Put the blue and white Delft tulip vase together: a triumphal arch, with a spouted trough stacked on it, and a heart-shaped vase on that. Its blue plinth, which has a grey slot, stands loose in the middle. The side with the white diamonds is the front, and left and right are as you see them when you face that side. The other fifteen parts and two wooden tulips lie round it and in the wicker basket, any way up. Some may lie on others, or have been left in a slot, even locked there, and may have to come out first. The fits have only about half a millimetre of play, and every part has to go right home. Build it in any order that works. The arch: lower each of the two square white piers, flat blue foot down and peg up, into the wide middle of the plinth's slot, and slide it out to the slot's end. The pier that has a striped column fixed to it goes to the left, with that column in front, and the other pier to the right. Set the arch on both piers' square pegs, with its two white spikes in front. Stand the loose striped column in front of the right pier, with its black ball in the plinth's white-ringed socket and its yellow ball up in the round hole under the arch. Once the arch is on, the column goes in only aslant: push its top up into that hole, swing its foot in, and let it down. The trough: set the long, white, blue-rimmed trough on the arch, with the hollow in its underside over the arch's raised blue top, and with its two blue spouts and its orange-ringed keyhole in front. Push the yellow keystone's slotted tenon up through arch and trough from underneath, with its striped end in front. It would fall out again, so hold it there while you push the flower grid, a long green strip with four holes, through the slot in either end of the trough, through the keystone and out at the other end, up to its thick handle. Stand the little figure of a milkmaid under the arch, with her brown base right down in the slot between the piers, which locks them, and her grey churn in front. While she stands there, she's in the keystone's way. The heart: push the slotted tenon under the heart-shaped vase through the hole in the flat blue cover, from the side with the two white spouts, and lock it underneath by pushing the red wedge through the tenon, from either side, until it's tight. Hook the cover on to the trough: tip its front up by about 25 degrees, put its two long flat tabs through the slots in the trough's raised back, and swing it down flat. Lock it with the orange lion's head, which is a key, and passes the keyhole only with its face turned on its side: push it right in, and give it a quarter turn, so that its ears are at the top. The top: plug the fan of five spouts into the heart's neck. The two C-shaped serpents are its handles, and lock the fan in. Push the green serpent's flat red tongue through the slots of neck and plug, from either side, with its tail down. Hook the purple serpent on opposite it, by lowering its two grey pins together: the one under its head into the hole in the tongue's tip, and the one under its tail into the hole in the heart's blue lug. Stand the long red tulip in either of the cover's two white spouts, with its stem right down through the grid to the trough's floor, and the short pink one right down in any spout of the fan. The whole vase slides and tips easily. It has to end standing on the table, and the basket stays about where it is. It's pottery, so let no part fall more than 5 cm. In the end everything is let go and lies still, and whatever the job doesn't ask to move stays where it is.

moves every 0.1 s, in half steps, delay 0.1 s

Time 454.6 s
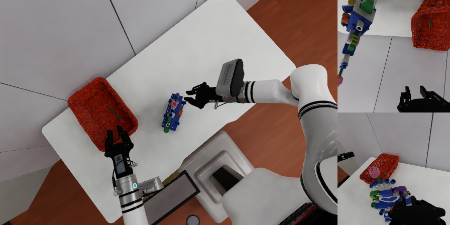C585 R515647275429570509531520593018e559557229 L455631246467528590412527460030e468568140

L463524516471498483500
L467524523473496483500
L477536526473496479500
L479544529473498479500
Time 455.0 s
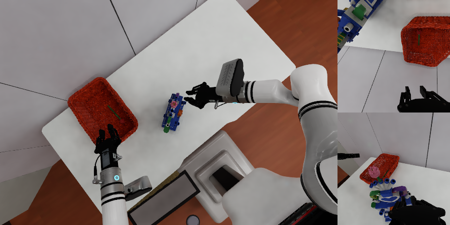C585 R515647275429570509531520593018e559557229 L445641247471556578419529449030e471557146

L488554530479500484500
L495556530484500489500
L500566520484498489500
L503536517493500493500
